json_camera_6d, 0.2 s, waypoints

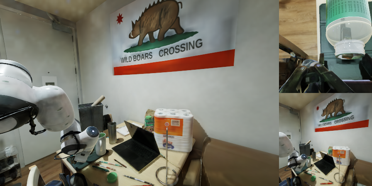R -409 462 773, -46 73 50, 66 -9 74, 68. Camera 599, -2 -99 -12
{"arm": {"position": [-0.409, 0.462, 0.773], "rotation": [-0.591, -0.673, 0.444, 0.662, -0.090, 0.744], "gripper": 0.068}}

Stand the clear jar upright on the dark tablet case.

{"arm": {"position": [-0.408, 0.458, 0.784], "rotation": [-0.583, -0.687, 0.433, 0.668, -0.102, 0.737], "gripper": 0.068}}
